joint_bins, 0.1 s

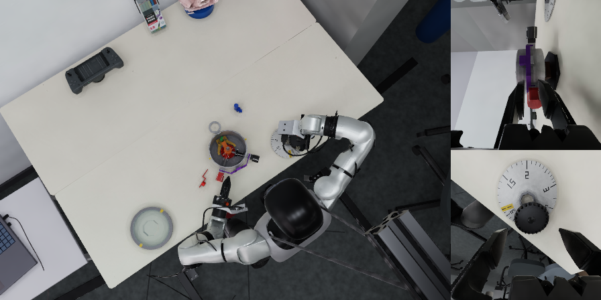R joints -91 -87 87 -24 82 75 13, 201 -228 69, 0 0 -100, 73 -69 0, 81. L joints -49 65 -112 -18 30 28 61, 218 69 63, 66 -75 0, 2 1 -100, 20. Camera 76 163 1440, 17 -10 -98, -56 -83 -1

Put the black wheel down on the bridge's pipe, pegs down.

128 128 128 128 128 128 128 255 126 136 126 119 131 129 126 62
